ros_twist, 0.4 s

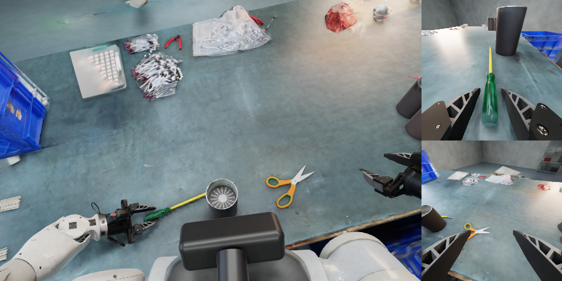R 254 -401 283, 75 32 -59, 39 -92 0, 82. L 280 249 20, 22 -85 -47, -97 -25 0, 41. Camera 1 4 914, 53 1 -85, -10 -99 -8

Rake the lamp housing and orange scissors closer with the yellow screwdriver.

right_twist: {linear: {x: 0.000, y: 0.000, z: 0.000}, angular: {x: 0.00, y: 0.00, z: 0.00}}
right_gripper: {position: 0.082}
left_twist: {linear: {x: 0.000, y: 0.000, z: 0.000}, angular: {x: 0.00, y: 0.00, z: 0.00}}
left_gripper: {position: 0.041}
